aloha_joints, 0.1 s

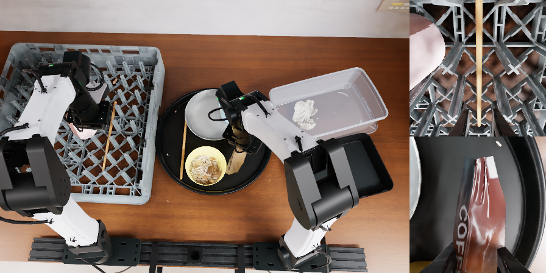R joints 27 102 70 -57 9 56, 299 -129 77, 8 -12 -99, -48 -88 7, 30. L joints 7 101 80 -67 0 7, 325 284 123, 1 -1 -100, -1 -100 1, 20. Camera -47 -32 912, 40 2 -92, 3 -100 -1
[0.121, 1.769, 1.391, -1.177, -0.002, 0.120, 0.21, 0.468, 1.783, 1.224, -0.988, 0.155, 0.976, 0.32]

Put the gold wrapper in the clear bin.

[0.036, 1.748, 1.457, -1.238, 0.007, 0.038, 0.24, 0.419, 1.721, 1.364, -1.118, 0.154, 0.944, 0.26]
